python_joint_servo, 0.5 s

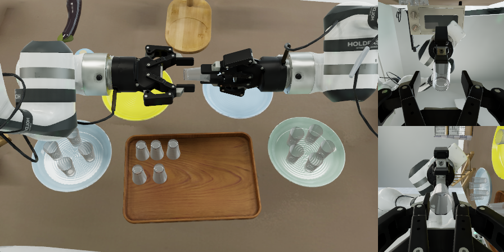R joints 15 15 0 -127 98 97 -53, 475 -18 194, -8 100 0, 0 0 -100, 33. L joints -22 9 -1 -135 -109 104 -34, 472 13 194, 8 -100 0, 100 8 0, 67. Camera -16 3 850, 49 1 -87, 6 -100 2
right.servo_j([0.261, 0.268, -0.007, -2.212, 1.706, 1.695, -0.928])
right.gripper.move(0.033)
left.servo_j([-0.384, 0.154, -0.017, -2.353, -1.906, 1.811, -0.588])
left.gripper.move(0.067)

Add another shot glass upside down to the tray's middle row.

right.servo_j([0.261, 0.267, -0.008, -2.213, 1.705, 1.695, -0.928])
right.gripper.move(0.000)
left.gripper.move(0.008)
